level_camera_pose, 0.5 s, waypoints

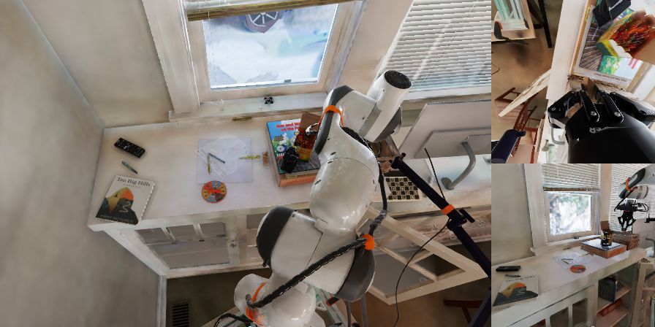R 364 825 600, -3 99 14, -37 -14 92, 24. Camera 1013, 0 84 54, 100 0 0
R591706400497599514463486592024

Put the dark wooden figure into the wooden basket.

R615720429498599514487486598000
